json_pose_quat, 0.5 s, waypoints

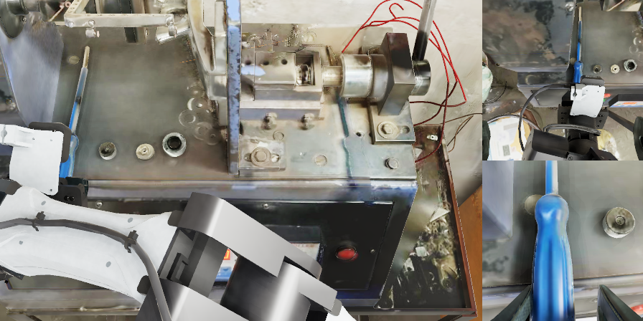R 293 226 342, 68 -8 -73, -7 -100 4, 42. L 276 277 629, 46 1 -89, 1 -100 0, 98. Camera 3 17 1019, 43 -2 -90, 0 -100 2
{"right": {"position": [0.293, 0.226, 0.342], "rotation": [0.033, 0.929, -0.025, 0.367], "gripper": 0.042}, "left": {"position": [0.276, 0.277, 0.629], "rotation": [0.003, -0.972, -0.007, -0.234], "gripper": 0.098}}

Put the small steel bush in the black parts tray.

{"right": {"position": [0.271, 0.202, 0.396], "rotation": [-0.006, 0.925, 0.000, 0.381]}}
